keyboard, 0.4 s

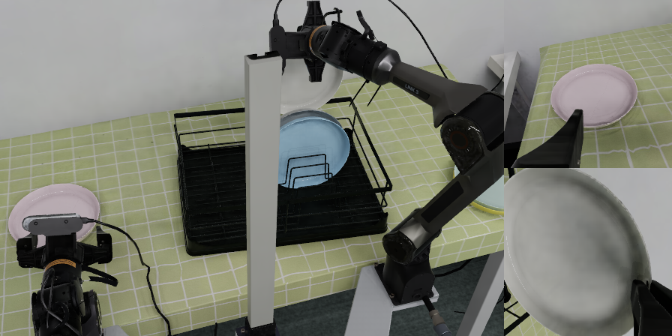R 102 630 1035, -16 45 88, -5 -89 45, 4. L -325 829 709, -22 36 91, 97 13 18, 100. Camera 957, 0 68 73, 100 0 0

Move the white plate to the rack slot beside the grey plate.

R> a4 f11 s2 l2 x4
